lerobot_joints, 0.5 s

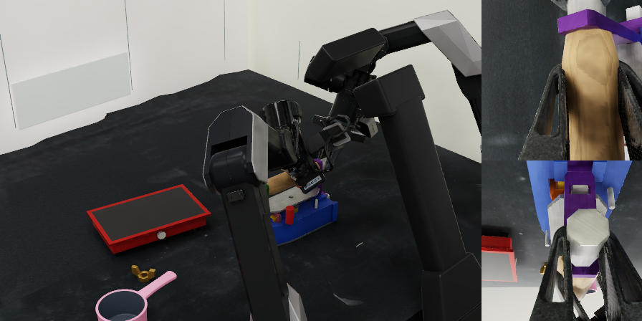R joints 34 95 -95 54 7 124, 324 -123 127, 3 43 -90, -100 7 0, 20. L joints -55 102 -73 -6 7 70, 325 -67 125, 36 -71 -60, -82 7 -57, 30. Camera -491 881 843, 64 -60 -49, -68 -73 0
{"right_j1.pos": 34.3, "right_j2.pos": 94.6, "right_j3.pos": -95.1, "right_j4.pos": 54.5, "right_j5.pos": 6.7, "right_j6.pos": 123.8, "right_grip.pos": 21, "left_j1.pos": -55.0, "left_j2.pos": 101.5, "left_j3.pos": -73.4, "left_j4.pos": -6.5, "left_j5.pos": 6.8, "left_j6.pos": 69.5, "left_grip.pos": 32}

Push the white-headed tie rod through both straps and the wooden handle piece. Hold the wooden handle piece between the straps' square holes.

{"right_j1.pos": 33.9, "right_j2.pos": 93.9, "right_j3.pos": -93.5, "right_j4.pos": 53.2, "right_j5.pos": 7.1, "right_j6.pos": 123.4, "right_grip.pos": 10, "left_j1.pos": -55.1, "left_j2.pos": 101.4, "left_j3.pos": -73.1, "left_j4.pos": -6.7, "left_j5.pos": 6.6, "left_j6.pos": 69.6, "left_grip.pos": 45}
